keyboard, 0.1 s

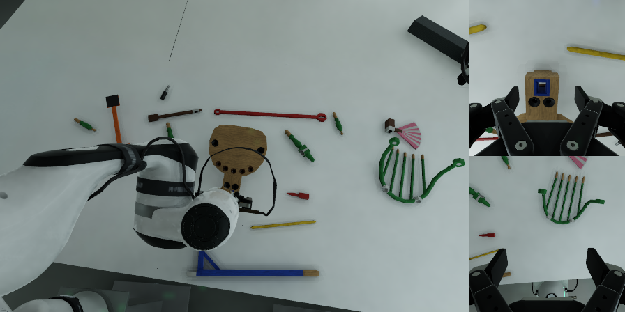R 478 365 335, 1 100 -3, 98 -2 -22, 87. L -17 687 218, 6 91 41, -99 0 14, 76. Camera 756, 1 89 45, 100 -1 0

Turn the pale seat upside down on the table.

L> d1 f2 w1 x1
